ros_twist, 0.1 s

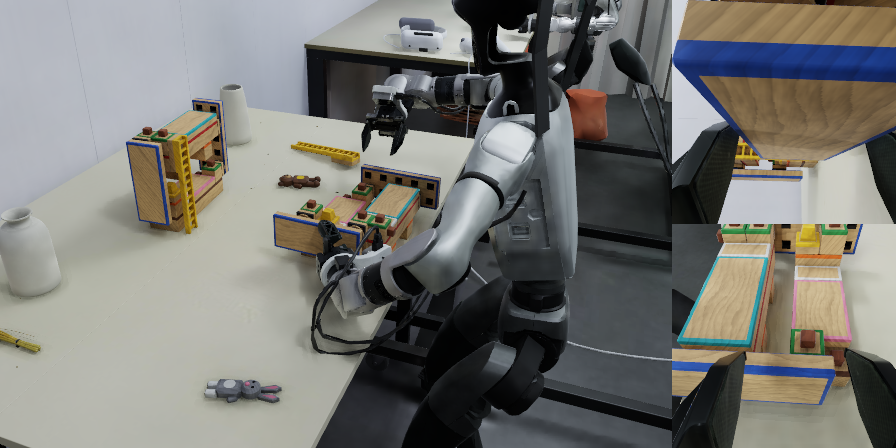R 269 -154 126, -4 91 -40, 100 3 -2, 50. L 276 115 64, 61 -79 0, -1 -1 -100, 64. Camera -87 1000 638, 31 -81 -49, -93 -36 0

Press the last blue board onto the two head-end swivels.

right_twist: {linear: {x: -0.029, y: -0.010, z: -0.135}, angular: {x: 0.17, y: -0.04, z: -0.22}}
right_gripper: {position: 0.050}
left_twist: {linear: {x: 0.000, y: 0.000, z: 0.000}, angular: {x: 0.00, y: 0.00, z: 0.00}}
left_gripper: {position: 0.022}
